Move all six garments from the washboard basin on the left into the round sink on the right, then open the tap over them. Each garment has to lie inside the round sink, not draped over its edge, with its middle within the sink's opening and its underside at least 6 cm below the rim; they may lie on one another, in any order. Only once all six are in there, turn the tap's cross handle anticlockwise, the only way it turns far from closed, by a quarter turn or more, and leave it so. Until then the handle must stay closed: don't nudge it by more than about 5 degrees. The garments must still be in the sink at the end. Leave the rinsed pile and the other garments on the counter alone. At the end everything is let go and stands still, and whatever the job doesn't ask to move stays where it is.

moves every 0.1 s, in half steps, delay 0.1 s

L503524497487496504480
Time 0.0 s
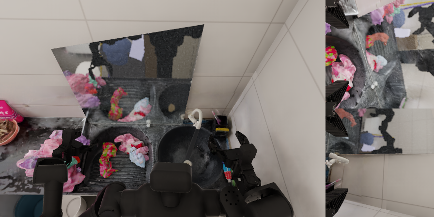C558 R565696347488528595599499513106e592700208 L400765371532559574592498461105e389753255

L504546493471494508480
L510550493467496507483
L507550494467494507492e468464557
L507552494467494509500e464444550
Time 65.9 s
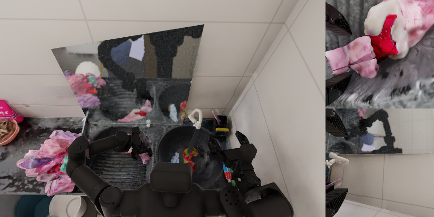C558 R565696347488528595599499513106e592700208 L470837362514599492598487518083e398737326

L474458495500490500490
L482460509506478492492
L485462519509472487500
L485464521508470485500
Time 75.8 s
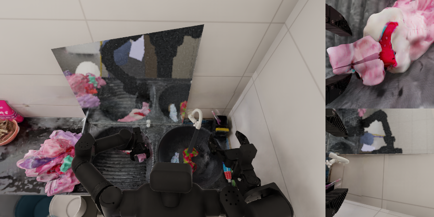C558 R565696347488528595599499513106e592700208 L466843361500599483598504520080e404740331

L508500500
L506500500
L508500500
L506500500
L506498498
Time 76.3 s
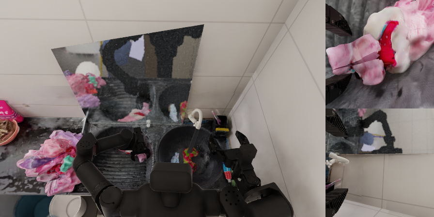C558 R565696347488528595599499513106e592700208 L466843361499598482598505520080e406741332

L504498499
L504498499
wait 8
L500500500500500500460
L500500500500500500460
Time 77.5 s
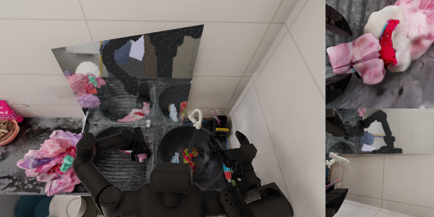C558 R565696347488528595599499513106e592700208 L467843361500598482598504520076e406741332

L496502501501500502460
L485506498499500504460
L487506497499500504460
L489506497499500504460
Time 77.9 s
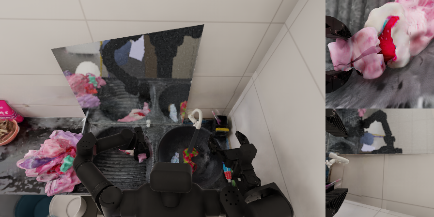C558 R565696347488528595599499513106e592700208 L468843362500598483598503520054e406740332

L491504496499500502460
L491504498
L491504498
L493504498
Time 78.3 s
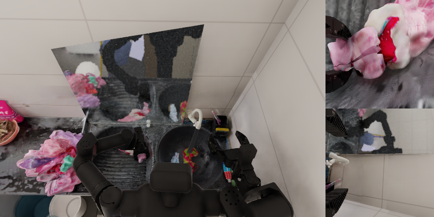C558 R565696347488528595599499513106e592700208 L468843362500598482598503520054e405740332

L493504498
L493504498
L493504498
L493504498
L493504498
L493504498
L493504498
L493504498
L493504498
L493504498
L495482495
L493462491
L500440492502502499490
L510426499507504496490
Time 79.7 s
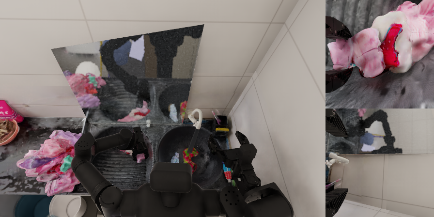C558 R565696347488528595599499513106e592700208 L466838360498598481598506520052e403738331

L515412502510506493460
L515406502512506490460
L521404502514506490460
L525404501514506490490
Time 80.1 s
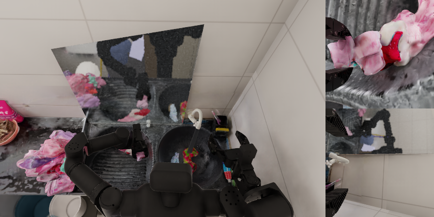C558 R565696347488528595599499513106e592700208 L468820359502599489599500517051e397731327

L546408493515508487490e486456496
L562414491518510489490e495458504
L569436487516510489490
L571456488514508490490
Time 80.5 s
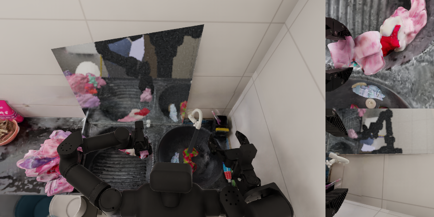C558 R565696347488528595599499513106e592700208 L478804357509600498599492511051e395725327

L571466488512508490490
L545478491509506493490
L547486491509506493490
L565490488510506493490e531492529
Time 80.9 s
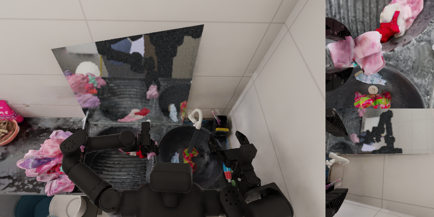C558 R565696347488528595599499513106e592700208 L488800355513599505599487508050e399724331

L579490478510508491490e539494537
L546492487507506496490
L546502485505506496490
L560512483507504494490
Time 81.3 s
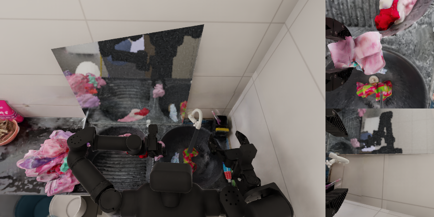C558 R565696347488528595599499513106e592700208 L498800353516598509599483504050e404724335

L573518471507506494490
L544510479503504495490
L540518478503504495490e533502520
L551530483507504494490e546508524
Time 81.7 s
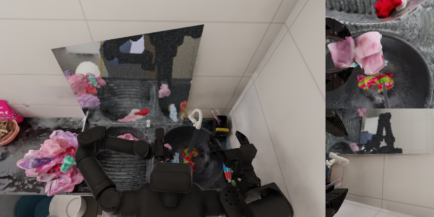C558 R565696347488528595599499513106e592700208 L509803349520597513598480501050e412728340

L559538475507508496490
L535524484503504497490
L527534486
L535548490
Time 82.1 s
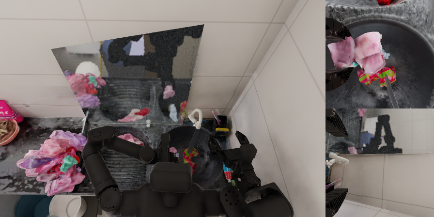C558 R565696347488528595599499513106e592700208 L518810347522596517597478498050e421732344

L538562481501502498490
L524536489
L514542490
L518556497
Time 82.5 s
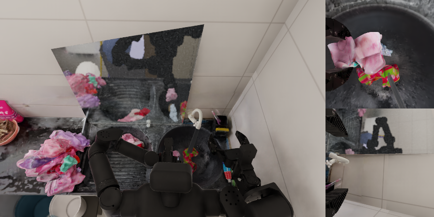C558 R565696347488528595599499513106e592700208 L522819344523596517597477497050e426737345

L516572489
L510542493
L511542495
L516556500
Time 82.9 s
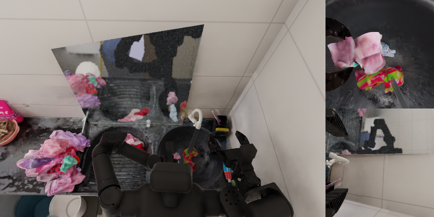C558 R565696347488528595599499513106e592700208 L524830343523596517597477497050e430743344

L513566494
L509542495
L510532497
L511532501
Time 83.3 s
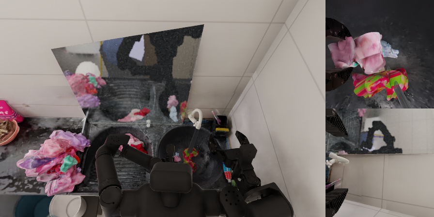C558 R565696347488528595599499513106e592700208 L526841343523596517597477498050e434748343

L508532500
L508524500
L508518500
L508514500
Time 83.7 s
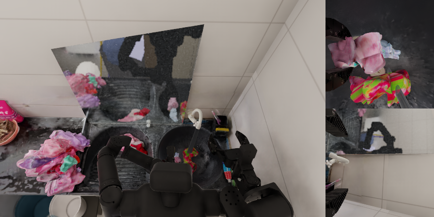C558 R565696347488528595599499513106e592700208 L527847343523596517597477498050e435751342

L508512500e499518490
L508510500e499520488
L506508500
L505506503
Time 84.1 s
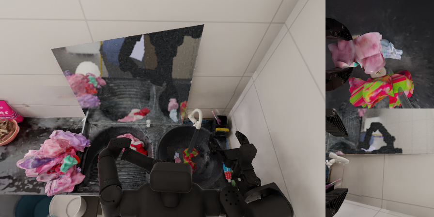C558 R565696347488528595599499513106e592700208 L527851343523596517597478497050e436754341

L507506502
L508504500
L508500500
L506498500
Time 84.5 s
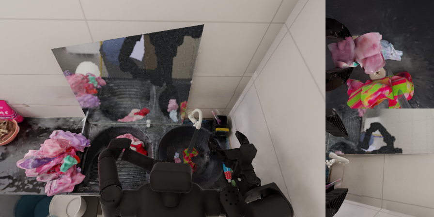C558 R565696347488528595599499513106e592700208 L527852344522596517597478498049e436754340

L506496500
L506496500
L506496500
L506496500
L504498501
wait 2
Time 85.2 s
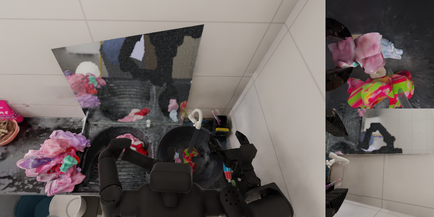C558 R565696347488528595599499513106e592700208 L528852343523596517597477497049e436754340

hold
L500498500500500500528
L500500500500500500528
L500500500500500500524
L500500500500500500510
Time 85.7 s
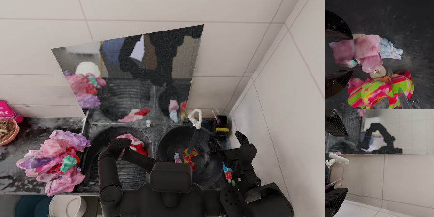C558 R565696347488528595599499513106e592700208 L528852344523596517597477497074e436754340

hold
hold
hold
hold
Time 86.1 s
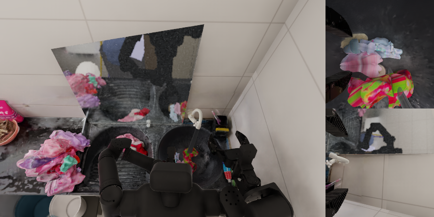C558 R565696347488528595599499513106e592700208 L528851344524596517597477497076e436754341

L491466496
L481432493
L481410520498502501500
L485404544
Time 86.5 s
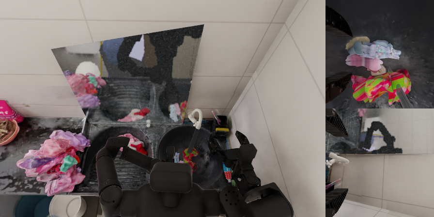C558 R565696347488528595599499513106e592700208 L525843343523596516597477497076e433750342

L487400570501502502500
L485402571
L463408577501504502500
L442418568499504504500
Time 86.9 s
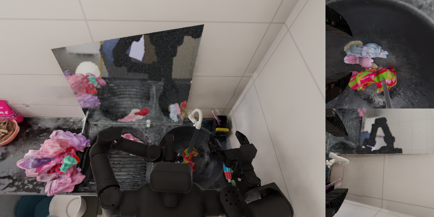C558 R565696347488528595599499513106e592700208 L521824353521597513598479495076e426737345

L434442554497504505500
L435464535497506505500
L432476525497504505500
L457484518
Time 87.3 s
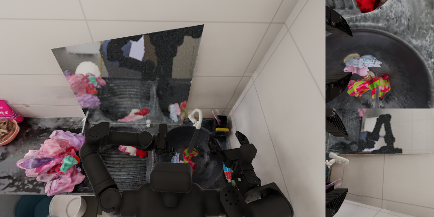C558 R565696347488528595599499513106e592700208 L506813362518598509598483490076e416726343

L455492517499502502500
L439494513495506504500
L425494521495504505500
L451496518
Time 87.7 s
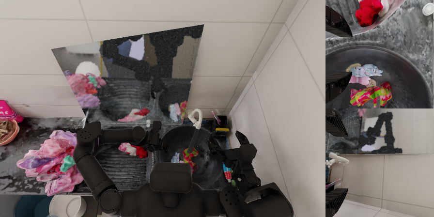C558 R565696347488528595599499513106e592700208 L497812364516599506598485487076e410723340

L452502515
L440506515499502502500
L425510521497502503500
L452506515
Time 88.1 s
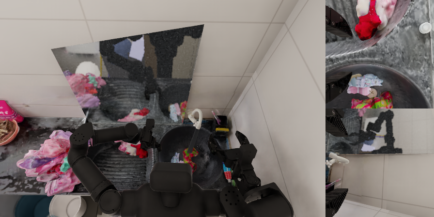C558 R565696347488528595599499513106e592700208 L485813367514599504598487486076e404721336

L450508516499500502500
L442510514497504503500
L425514523497502505500
L450510516
